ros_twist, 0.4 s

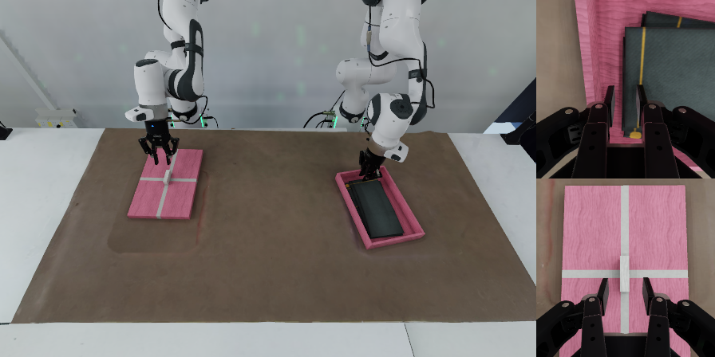R 412 -409 107, 46 -1 -89, -3 -100 -1, 42. L 427 369 39, 1 -1 -100, 98 22 0, 24. Camera 1056 -56 894, -58 4 -81, 2 100 3

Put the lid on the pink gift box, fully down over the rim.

right_twist: {linear: {x: 0.000, y: 0.000, z: 0.000}, angular: {x: 0.00, y: 0.00, z: 0.00}}
right_gripper: {position: 0.042}
left_twist: {linear: {x: 0.001, y: 0.000, z: -0.001}, angular: {x: 0.00, y: 0.00, z: 0.01}}
left_gripper: {position: 0.023}
